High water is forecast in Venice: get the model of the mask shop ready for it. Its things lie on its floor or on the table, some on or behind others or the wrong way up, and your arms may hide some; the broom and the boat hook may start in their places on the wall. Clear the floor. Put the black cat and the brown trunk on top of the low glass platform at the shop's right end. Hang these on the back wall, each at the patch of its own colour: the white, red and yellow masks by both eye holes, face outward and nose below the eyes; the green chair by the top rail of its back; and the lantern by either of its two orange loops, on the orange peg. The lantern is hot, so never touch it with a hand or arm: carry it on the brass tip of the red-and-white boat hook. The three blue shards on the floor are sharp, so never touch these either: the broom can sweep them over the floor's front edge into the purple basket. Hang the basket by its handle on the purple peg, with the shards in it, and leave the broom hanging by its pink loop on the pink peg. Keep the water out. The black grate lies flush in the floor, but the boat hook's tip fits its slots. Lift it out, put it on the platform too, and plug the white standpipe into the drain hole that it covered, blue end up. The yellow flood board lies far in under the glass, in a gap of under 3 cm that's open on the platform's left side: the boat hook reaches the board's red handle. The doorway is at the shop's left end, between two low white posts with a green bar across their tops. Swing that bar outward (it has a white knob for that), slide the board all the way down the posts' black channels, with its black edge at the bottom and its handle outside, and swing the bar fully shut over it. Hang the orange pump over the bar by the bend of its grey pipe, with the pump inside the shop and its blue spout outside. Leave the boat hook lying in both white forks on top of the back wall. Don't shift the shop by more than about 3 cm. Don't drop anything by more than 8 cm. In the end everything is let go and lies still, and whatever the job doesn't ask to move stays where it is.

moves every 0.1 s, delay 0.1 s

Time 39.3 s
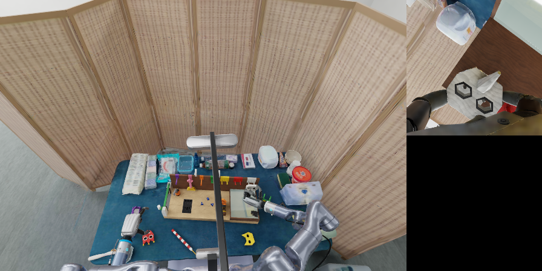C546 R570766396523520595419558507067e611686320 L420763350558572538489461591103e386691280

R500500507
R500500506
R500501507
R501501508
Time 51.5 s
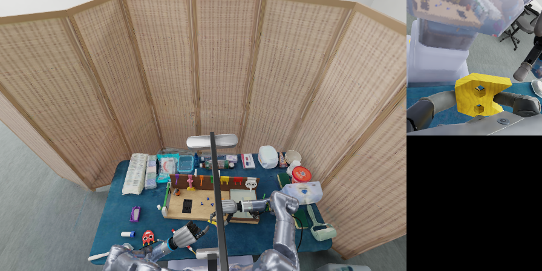C546 R513757342456552427413455520043e585696340 L495746333582538543548414485080e405728302

R497493495491500508490 L510503503505503501500
R498496497495500505490 L505502501
R499497497495500504490 L502500500
R499495496493500505490
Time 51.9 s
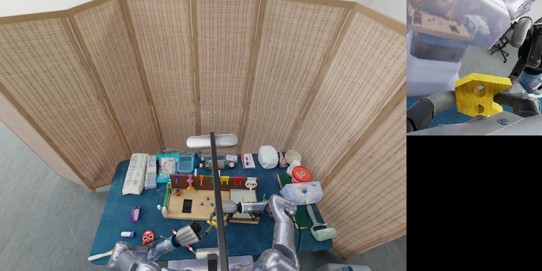C546 R512755340452539421417451526043e584702339 L498747334583537542549415479080e408730306

R499495495492500506490
R500496496495500504490
R500496496496500503490
R501495495494500504490
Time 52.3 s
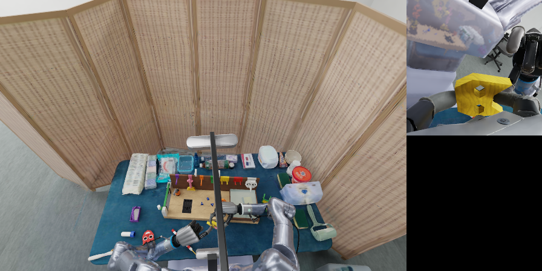C546 R512754338451528418420449531043e584707337 L499747334583537542549415479080e408730306

R501497496496500504490
R500498499
R500498500
hold
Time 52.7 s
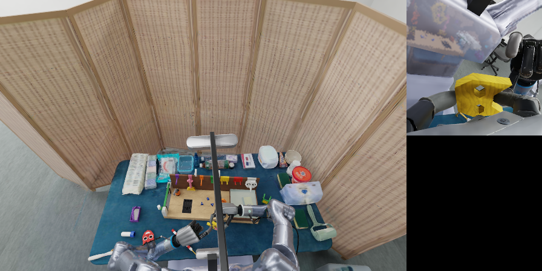C546 R512753337450523417421448533043e584709337 L499747334583537542549415479080e409730306

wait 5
L507504503
L512506506499500499500
L510506506
L507505505
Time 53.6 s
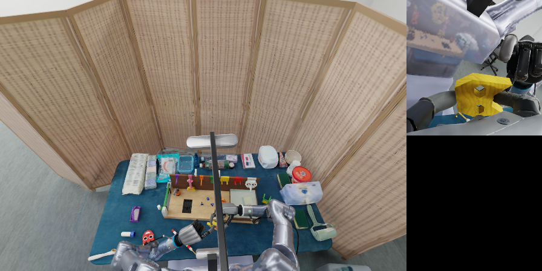C546 R512753337450522416422447533043e584709336 L502748335584536541548415479080e411731307

L507505505499500501500
L507505505
L506504504
L505504504
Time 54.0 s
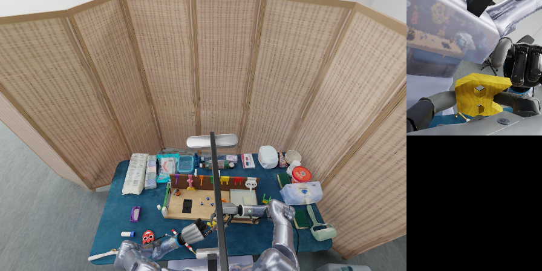C546 R512753337450522416422447533043e584709336 L505749337583537541548415479080e414733308

L505504504
L505503504
L503503504
L501502503
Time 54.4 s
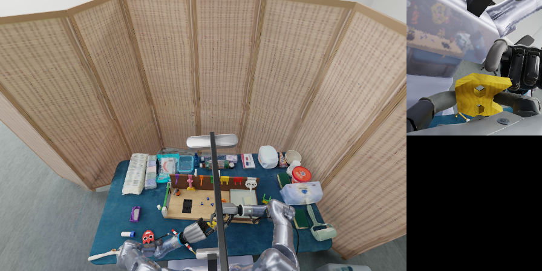C546 R512753337450522416422447533043e584709336 L507750338583537541548415479080e415734308

hold
hold
hold
L500500501500500499460
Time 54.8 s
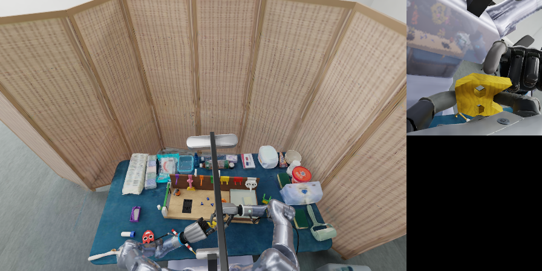C546 R512753337450522416422447533043e584709336 L507751338583537541548415479080e416734308

L500500500500500500460
L499501501500500501460
L499501501500500500460
L500502501500500500460
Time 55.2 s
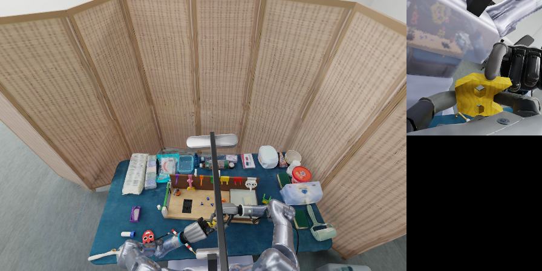C546 R512753337450522417422447533043e584709336 L507750338584537540548415479062e416734309

hold
hold
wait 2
R500499500500500500517
R500499500500500500517
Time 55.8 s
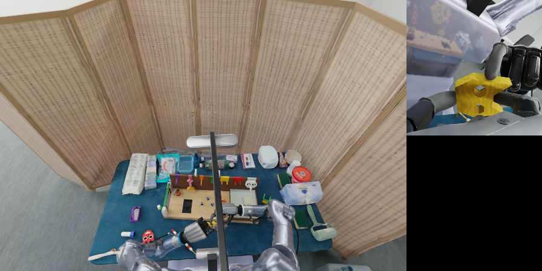C546 R512753337450523417422448533043e584709336 L507750338584537540547414479062e416735309

R500500500500500500512
R500501500499500499505
R499502501 L500497498
L500498498
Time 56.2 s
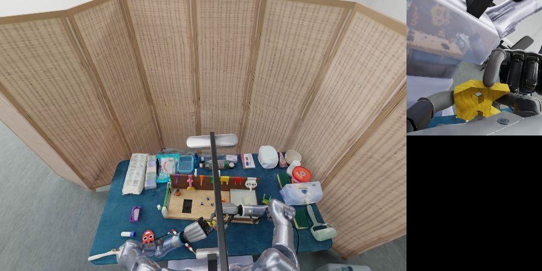C546 R512752337450522416422447533047e584709337 L507751339583538541548415479062e416735309

L500498498
R506498509
R511496517
R514495521501502501500
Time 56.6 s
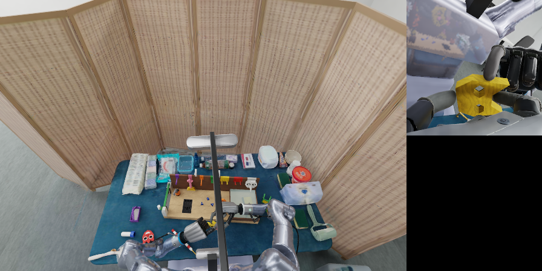C546 R513752339450522416421449534048e584710336 L507751339584537541548415479062e416734309

R515494521501504501500
R523494518500508501500 L502500499500499503490
R531495515499511501500 L504500498500498506490
R528496511499510500500 L504499497500498506490
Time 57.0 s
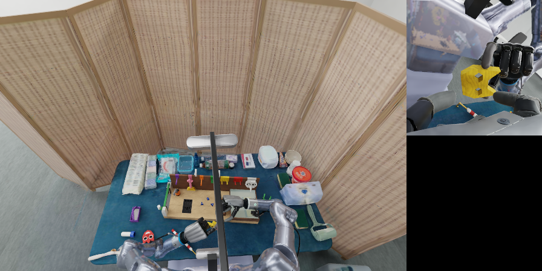C546 R521750347444521420425448540048e587711334 L507751339582539542551416480062e415733309

R529497509499510500500 L502497504500498508490
R533497508498512501500 L500496511500497510490
R536498509498513500500 L499494515501497511490
R522498505499507500500 L500495509501498506490
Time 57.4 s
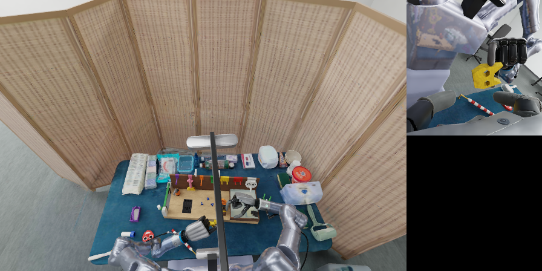C546 R534748352431519430432448552048e596710329 L508750341574549545562423482062e408726310

R522499504499508500500 L499494518501498507490
R530499506499512500500 L498494529501497511490
R534499507499513500500 L497492533502496512490
R531499506499512500506 L499494532503497512490
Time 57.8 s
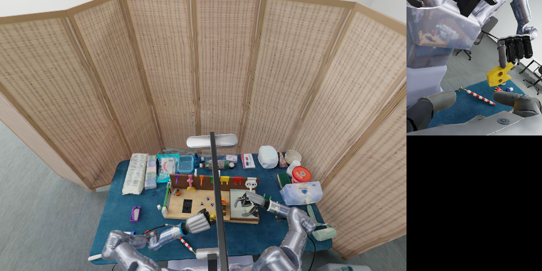C546 R545748354422518440440450562048e602709324 L507748350565558548572433484062e404716314

R529500506498512499506 L500496534503497512490
R529500506498513499505 L501496536503497512490
R527501506498513499507 L505499536504498512490
R526500506498513499506 L508501536505498512490
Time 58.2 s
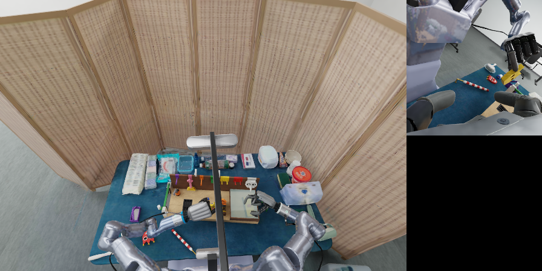C546 R555748357414518452450451571050e608708319 L506747362554567552582445485062e403706319

R524500506498513499500e513492482 L508503535505497512490
R523500505498513499507e513491482 L512506533504497512490
R521500504498513499507 L516509532505497512490
R520500504498513499505 L517509530505497512490
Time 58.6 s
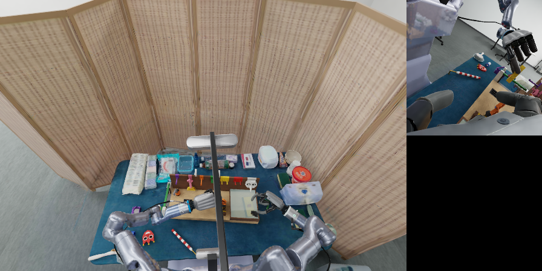C546 R565748360406518470465454582056e614704312 L510749377537572558592464486062e409699326

R519499504498513500506 L520512526504497511490
R517499503497512500506 L523514523505497511490
R517499503497512499505 L525516522505497511490
R511499502498508499500 L516509513502498506490
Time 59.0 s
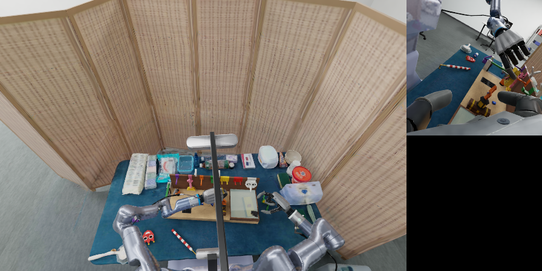C546 R573748362403519487480457588059e617699307 L518755388522573564597481488062e417699332

R512498502498510499505 L516509512502498506490
R517497502497514499505 L522514517504498509490
R515497501497511500500 L520512512503498507490
R516495500496512499500 L513508511503498506490
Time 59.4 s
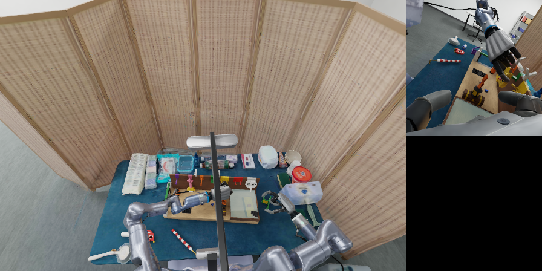C546 R578747363402520501493460591061e619693304 L525760394512572568599493490062e425701336

R520493500495517499500 L510508513502498507490
R524489498495519499500 L507503509501499504490
R523489496494517499500 L502500503
R515492497496510500500
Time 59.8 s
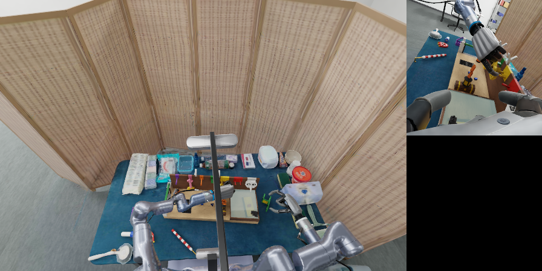C546 R586743363405523522513465593061e621685299 L528762397506571570600501491062e430702338

R512493496497508500500
R512493495497508500500
R513492496497507500500
R510494497498506499500
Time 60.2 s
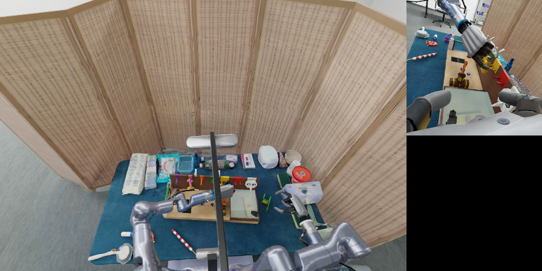C546 R591740362409524532524469592061e621678296 L528762397506571570600501491062e430702338

R508496497498504499500
R507496496498503500500
R507497497499503500500
R506497497499503500500
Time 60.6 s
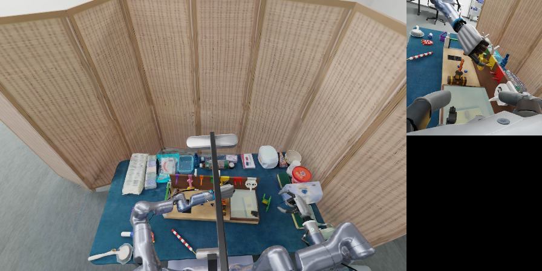C546 R594738361411526537529471591061e621674295 L528762397506571570600501491062e430702338

R506496497499503500500
R506496498
R503498499
hold
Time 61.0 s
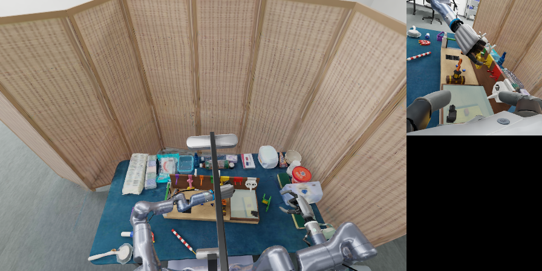C546 R596736360412526539531472591061e620672294 L528762397506571570600501491062e430702338

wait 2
L500501505
L501501509500501499490
L501501511
L500501511
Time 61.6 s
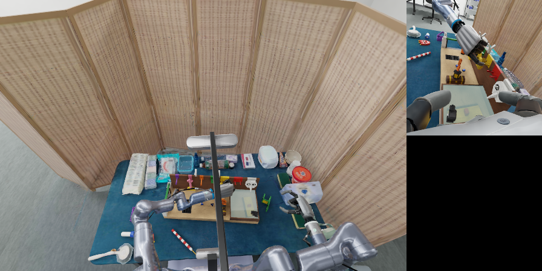C546 R596736360412526539532472591061e620672294 L528763400507572569600499491062e432701339

L500501507
L501501505
L502502505
L502502506
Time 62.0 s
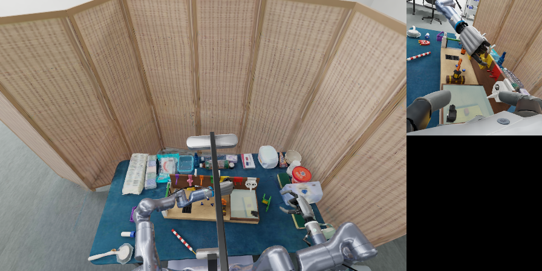C546 R596736360412526539532472591061e620672294 L528763403507571570600499491062e435700340

L501501503
L501501503
L501502505
L501502505
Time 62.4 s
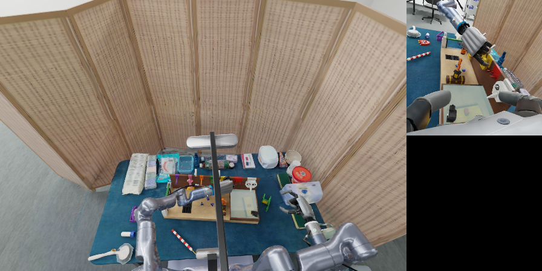C546 R596736360412527539532472591061e620672294 L528763405507571570600499491062e437699340

L501501502
hold
hold
hold
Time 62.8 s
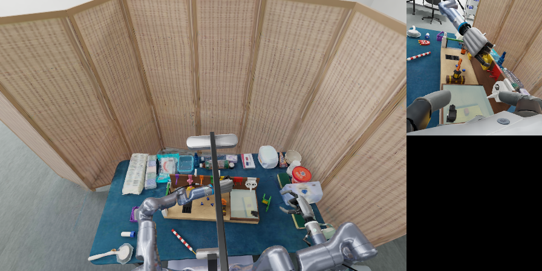C546 R596736360412527539532472591061e620672294 L528764406507571570600499491062e438699340

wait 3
L500501500500500500515
L500501500500500500515
L500500500500500500511
hold
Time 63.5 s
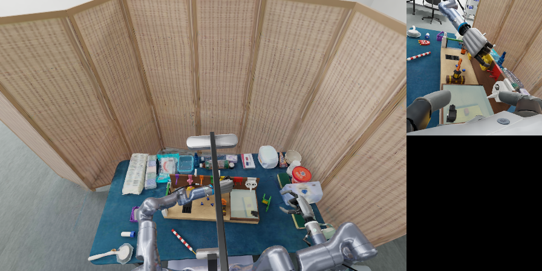C546 R596736360412527539532472591061e620672294 L529764406507571570600499491064e438699340

hold
hold
L499492493
L498485485
L498483485496498498500
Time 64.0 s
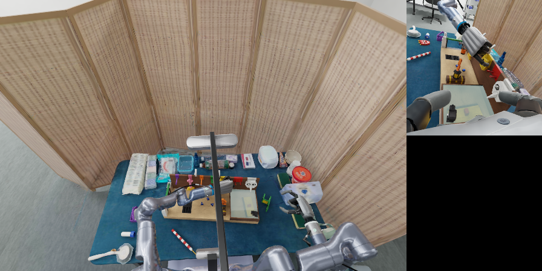C546 R596736360412527539532472591061e620672294 L528762404507571571600500490064e436698340

L498485488493497496500
L494482494489495494500
L490479498486493492500
L485475504487491492500
